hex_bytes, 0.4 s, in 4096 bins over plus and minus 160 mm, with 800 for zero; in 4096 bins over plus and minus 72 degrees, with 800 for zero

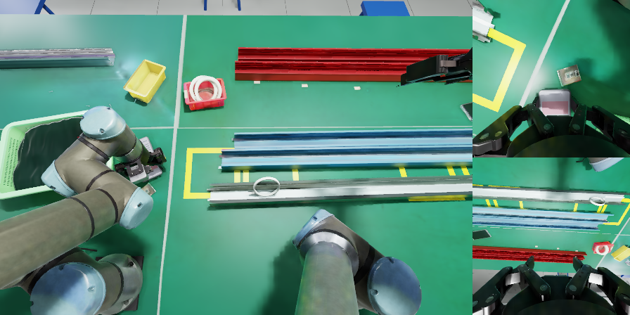R 372 356 313, -3 89 45, -100 1 -7, 88. L -276 737 253, 0 100 0, -90 0 -43, 72. Camera 755, 2 93 38, 100 -2 0

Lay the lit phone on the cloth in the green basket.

732BCFAF27A885168B1E47F1833457800800800A1F
